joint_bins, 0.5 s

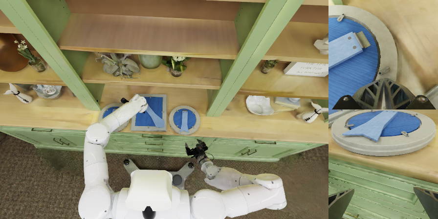R joints -13 -13 -55 -117 67 -28 -29, 382 -242 176, 80 27 -53, 33 -95 0, 86. L joints 6 -71 19 -55 -158 -14 74, 607 255 233, 28 47 -84, 85 -52 0, 0. Camera 41 -38 1353, 46 1 -89, 4 -100 1

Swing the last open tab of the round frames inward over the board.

128 128 128 128 128 128 128 255 132 122 127 151 128 141 121 0
